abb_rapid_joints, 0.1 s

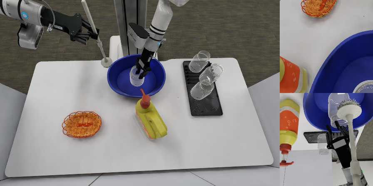R joints 18 75 -104 -76 130 75 88, 314 -112 328, 8 92 -38, -100 8 0, 15. L joints -37 -109 130 93 -28 -66 6, 350 35 122, 35 -30 -89, -89 -42 -21, 26. Camera 648 13 650, -36 3 -93, 4 100 2
T_ROB_R: MoveAbsJ [18.3,75.4,-104.0,-75.5,129.6,75.4,87.7], vmax, fine, tool0;
T_ROB_R: g_MoveTo 14.8;
T_ROB_L: MoveAbsJ [-36.6,-108.8,129.7,92.6,-28.1,-65.9,6.4], vmax, fine, tool0;
T_ROB_L: g_MoveTo 25.6;

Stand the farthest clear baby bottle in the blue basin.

T_ROB_R: g_MoveTo 0.0;
T_ROB_L: MoveAbsJ [-37.6,-107.7,128.5,95.3,-29.2,-68.8,5.7], vmax, fine, tool0;
T_ROB_L: g_MoveTo 26.8;
